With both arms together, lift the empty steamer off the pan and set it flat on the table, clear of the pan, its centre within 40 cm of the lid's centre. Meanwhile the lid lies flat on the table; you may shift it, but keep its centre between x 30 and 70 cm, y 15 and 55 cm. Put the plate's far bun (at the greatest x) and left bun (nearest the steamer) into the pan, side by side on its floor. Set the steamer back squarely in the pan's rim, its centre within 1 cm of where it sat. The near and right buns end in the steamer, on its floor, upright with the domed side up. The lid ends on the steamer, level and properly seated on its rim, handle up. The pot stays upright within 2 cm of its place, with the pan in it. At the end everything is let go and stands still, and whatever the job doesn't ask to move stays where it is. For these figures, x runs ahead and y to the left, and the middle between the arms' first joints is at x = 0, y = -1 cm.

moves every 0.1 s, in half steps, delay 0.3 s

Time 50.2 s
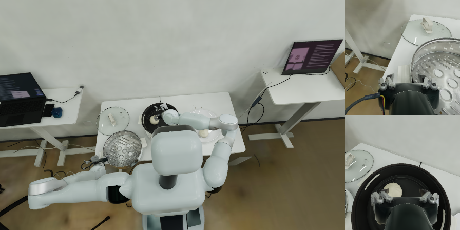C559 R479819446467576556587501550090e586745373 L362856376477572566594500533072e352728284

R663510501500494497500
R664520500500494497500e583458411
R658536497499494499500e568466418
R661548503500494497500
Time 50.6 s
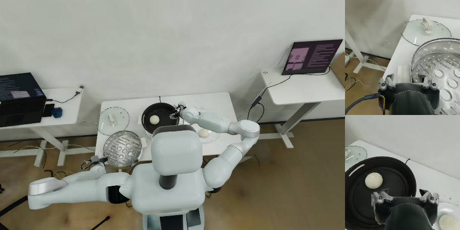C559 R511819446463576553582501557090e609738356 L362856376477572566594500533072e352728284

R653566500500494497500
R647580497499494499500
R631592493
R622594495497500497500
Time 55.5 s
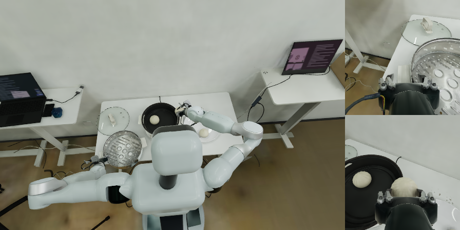C559 R504820450468576557588500548067e603741362 L362856376477572566594500533072e352728284

R446606481
R464594485
R484568493
R491548494
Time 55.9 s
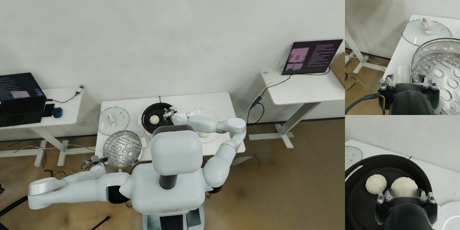C559 R486834446471576558589500545067e589748371 L362856376477572566594500533072e352728284

R493520499
R497508497
hold
hold
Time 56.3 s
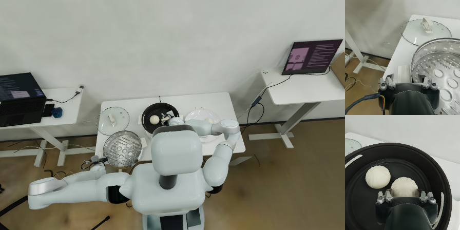C559 R484844446471577557589500545067e584754372 L362856376477572566594500533072e352728284

R499500499500500500524
R499500499500500500524
R499500499500500500520
R500500500500500500506
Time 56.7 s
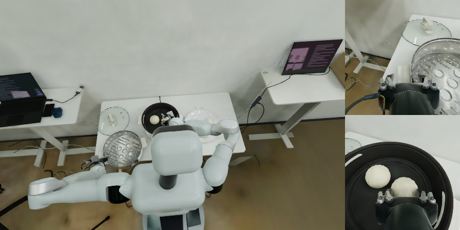C559 R484844445471577557589500545071e584754372 L362856376477572566594500533072e352728284

hold
hold
hold
R497476497
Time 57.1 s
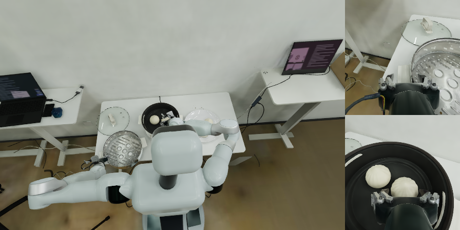C559 R483844445471577557589500545090e584753373 L362856376477572566594500533072e352728284

R496452493
R484410485
R478386479
R452386451504502504482
R436402428506504506482
R415444395504502504487
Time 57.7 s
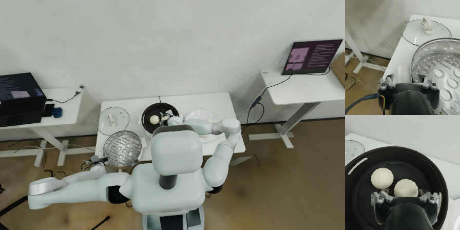C559 R481832441472578557589500545090e584751373 L362856376477572566594500533072e352728284

R405472386504502504500
R400508376501502504500e408564514
R403526376500502503500e397572509
R407552380500504503500
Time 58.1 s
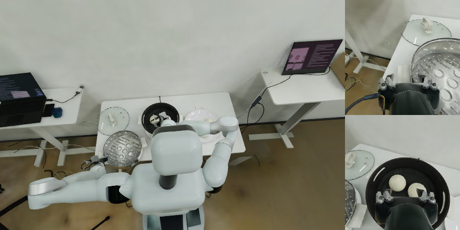C559 R469818425474574562592499539073e576752376 L362856376477572566594500533072e352728284

R410566386503502503500
R425584397500502500500
R435588409500502500500
R454572436
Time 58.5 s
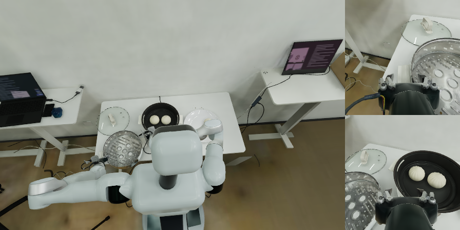C559 R453826404475572565594500535073e558764376 L362856376477572566594500533072e352728284

R468558450
R485530478
R496512490
hold
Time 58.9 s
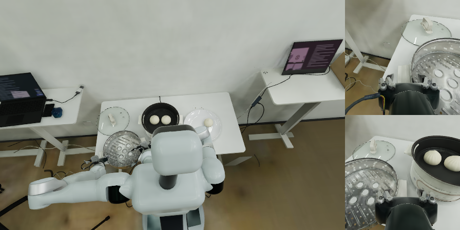C559 R442841390476572566594500534073e545775372 L362856376477572566594500533072e352728284

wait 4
R495516517
R488534533
R485554550
R483566558
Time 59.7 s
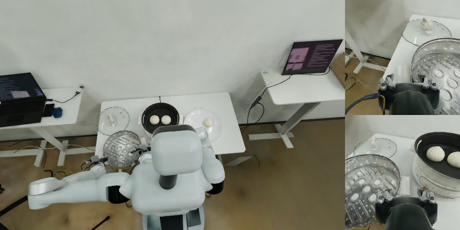C559 R441843391476572566594500534073e542776371 L362856376477572566594500533072e352728284

R487560554e494530477
R488550544e495532473
R493532519497502500460 L500500500500500500460
R499512504499502501460 L500500500500500500460
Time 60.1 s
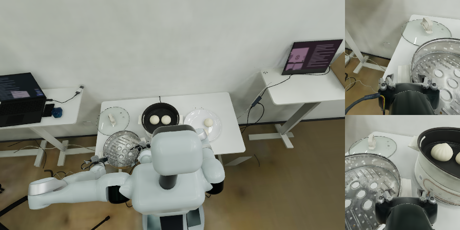C559 R438854402476571566594500535073e541779369 L362856376477572566594500533072e352728284

R496500499499500501460 L500500500500500500460
R499500499500500500460 L499500499500498500460
R499498499500500500460 L499500499500498500460
R499500499500500500460 L500500500500500500460
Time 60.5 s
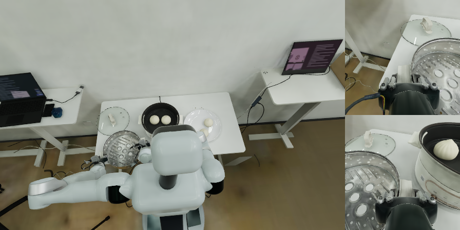C559 R437857403476572566594500534048e541781367 L362856376477572566594500533048e352728284

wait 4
R500478500 L500478500
R500458500 L500458500
R499422504 L500422506
R500400508e514486511 L502402507
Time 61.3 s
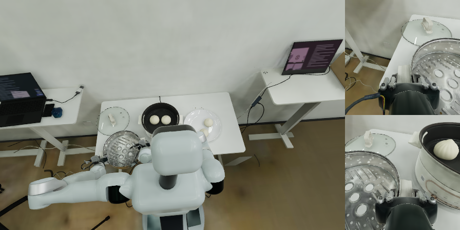C559 R437856403477572565594500534048e541781368 L362855376477572565594500533048e352725283

R499376510e512482514 L500378508
R500368506 L500366508
R504362510 L505360515
R509360511503502503490 L507360521503502503490
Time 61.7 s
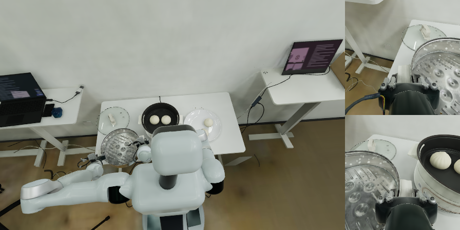C559 R437836402477572565594499534048e541772373 L362835375477573564594500533048e355710275

R539374535507504501490e509306583 L536384549504508501490e524450476
R565390557510506498490 L561406572504512501490e503492500
R590440559506510500490 L584450586501514501490
R602472562504512501490e588440507 L595476594503514500490
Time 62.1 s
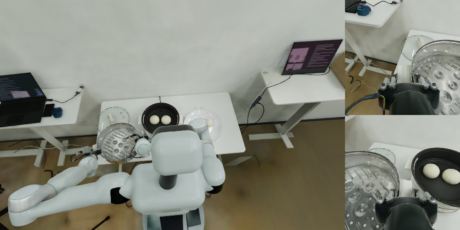C559 R441815403478573565595501531048e544757381 L364813379478573565595500532048e358701270

R609490560501514501490e592442500 L601492597503514497490
R607488565503514500490 L601490600503516497490
R606490560503514500490 L599492599503516500490
R606492560503514500490 L599492599504514499490
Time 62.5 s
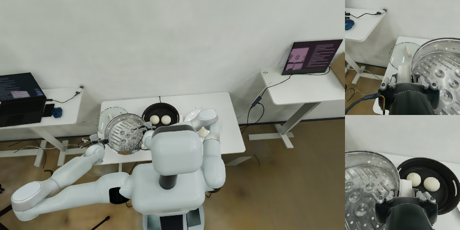C559 R460809414484572567597500523048e557741385 L382808396484573566597501523047e354714277

R606492560501514501490e584460476 L601492597503514497490
R604492559501514501490e582458473 L601490597503514497490
R604490562503514500490 L602488599504514499490
R603494558501514501490 L602492596501514499490
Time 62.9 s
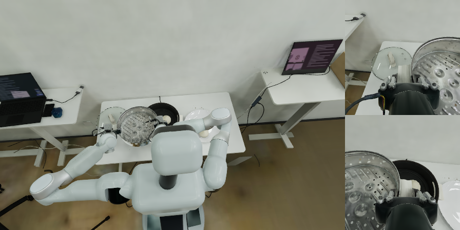C559 R480809425491573568599500513048e574735381 L400809414490573567599501513047e354740294

R603496560501512501490 L604494594501512499490
R602494565501510501490 L604492591501510499490
R583518555 L583516572501508499490
R564542546 L565540554e537512563
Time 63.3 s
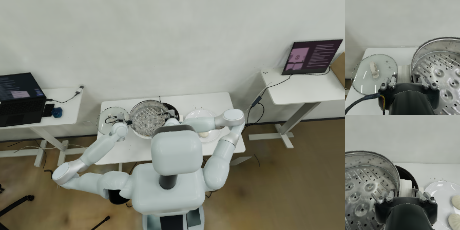C559 R503809438497572569600500504048e589731374 L422808435497573568600501504047e363760317

R534556522 L537556525e513494532
R514554505 L517548508
R503538500 L504532501
R501528499 L503524500
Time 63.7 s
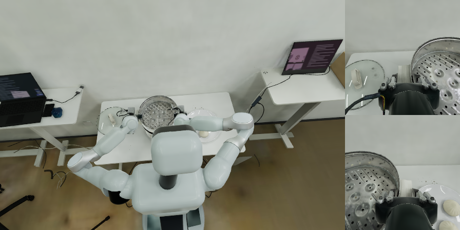C559 R513815445498572570600500502048e595732370 L433815443499572569600500502047e370766328

R501516501 L504514501e493482507
R501512501 L503508500e492476509
R499504501
hold
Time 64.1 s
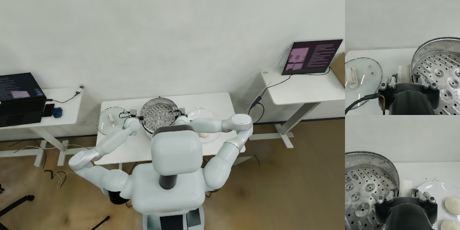C559 R513821445498572570600501502048e595734370 L433821443499572569600500501047e370765329

hold
hold
hold
hold
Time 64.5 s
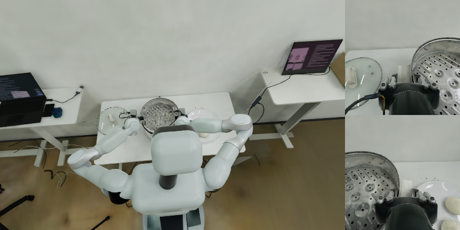C559 R513821445498572570600501502048e595735370 L433821444499572569600501501047e369763330

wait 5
R500502500499500499526 L503502500500500500526
R500502500500500500526 L503502500500500500526
R500498500500502500523 L500500500500500500524
R500498500500502500508 L499498501500498500508
hold
L497498503
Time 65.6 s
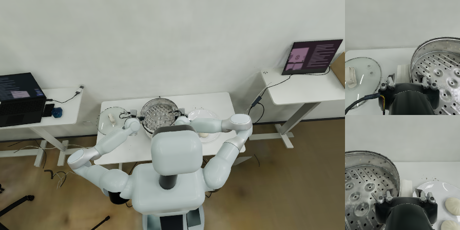C559 R513822445498572570600500502071e595735370 L433821443499573569600500501071e369763330

L497498503
L497498503
R500474494 L497476494
R501452487 L500452489
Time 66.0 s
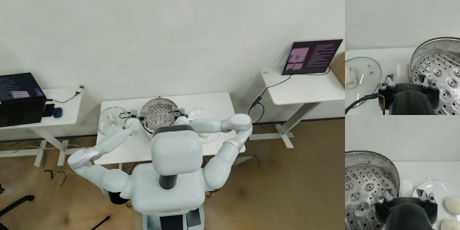C559 R513822445499572570600500502073e595734370 L433821443499573569600500501072e369762330

R504412479501500501518 L495410482
R511388472501500501518 L488386478
R556416457501500501513 L436416503503492500493e467446479
R599460443 L390464525503484500493e465452470
R630512431497502500500e608510376 L356516531499474501495
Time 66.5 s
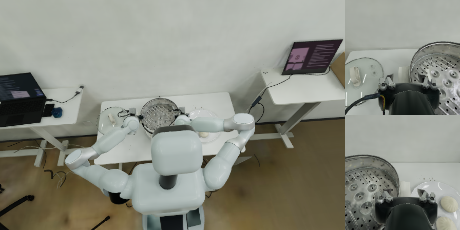C559 R515806439498572569600500502089e603730364 L431805440499573568600500503072e366757328

R632536430494504500500e599518365 L359536531497468500500
R623572430492506500500 L366562524497466500500
R609594433493504499500 L373580519497468500500
R594620435490504499500 L383602509494468500500
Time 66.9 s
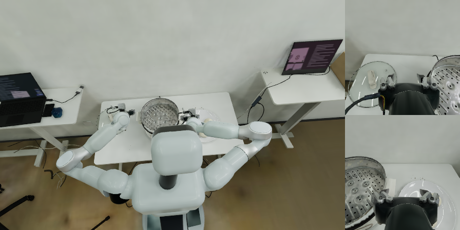C559 R534806429498572569600500503090e615728349 L409805445488573568598500517066e362753324

R582630438492504500500 L391612506494466500500
R574628446493504499500 L408612503496472499500
R570626445491504497500 L412606502496478499500
R553600457493502499500e505522480 L426584499496486501500
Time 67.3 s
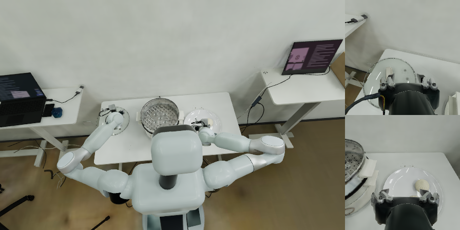C559 R552827418498574567600501501090e625731332 L383824449472574562591499542066e363756324

R542578465e504522482 L445564500499494501500
R524540481 L473534499
R513518490 L489516495
Le504510499
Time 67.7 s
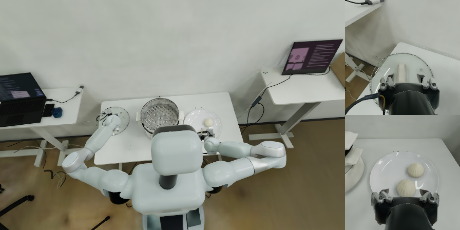C559 R561844411499576565600501500090e626734328 L371838450467574559587500549066e365760324

hold
L503504497
hold
hold
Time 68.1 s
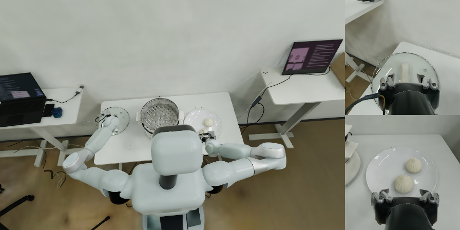C559 R562846410499576564600501500090e626735327 L370839450467574559587500549066e366761324

hold
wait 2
R499512510
R499524521
R498542534
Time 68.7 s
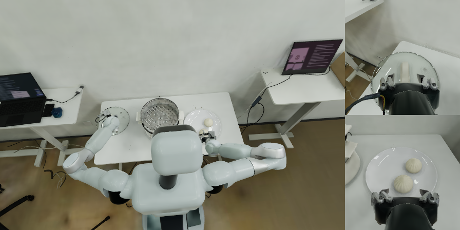C559 R562846410499576564600501500090e626735328 L370840449467574558587500549066e366762324

R497552541
R497558544
R495558545
R495548537
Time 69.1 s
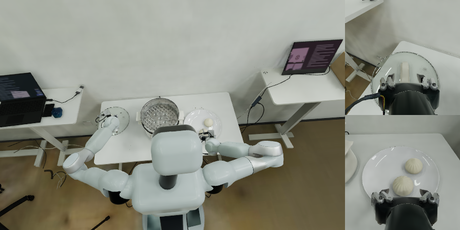C559 R563852416500576565600501500090e624738333 L370840449467574559587500549066e366762324

R495538528
R495522514500500500460
R496508504500500500460e497514500
R497502500500500500470e500508494
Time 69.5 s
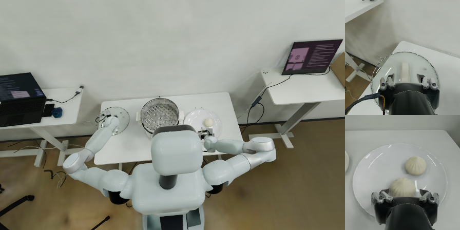C559 R563862424500576565600501500090e620743339 L370840449467574559587500549066e366762324

R501502499499500499477
R501502499499500499478
R501502499499500499478
hold
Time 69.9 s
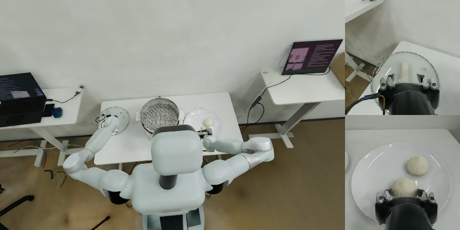C559 R562863425499576565600501500073e619745340 L370840449467574559587500549066e366762324

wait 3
R492478500
R484454502
R470414510
R462386516
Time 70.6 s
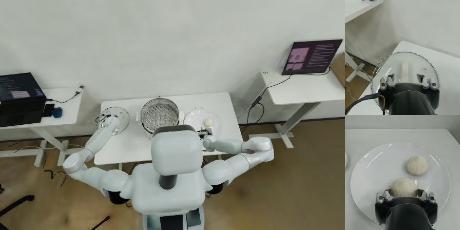C559 R562862424500577564600499500073e619744340 L370840449467574559587500549066e366762324

R452362521506498503490
R449354521506494503490e517476474
R447352521506488503490e514478474
R445354522504486504490
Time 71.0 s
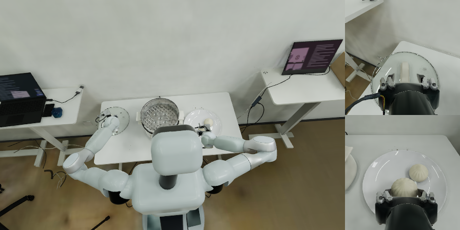C559 R556844424501578563600499500073e621739338 L370840449467574559587500549066e366762324

R430364524503484503490
R414368531506484503490
R386396535506482503490
R371416536506480503490e451514586
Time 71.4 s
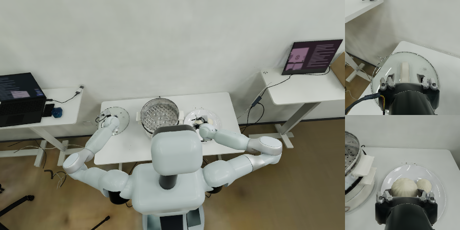C559 R546819427495578562600500509073e622735337 L370840449467574559587500549066e366762324

R355448535504480501490e432524599
R351472534503482503490
R346490530500480503490
R349490532501480501490
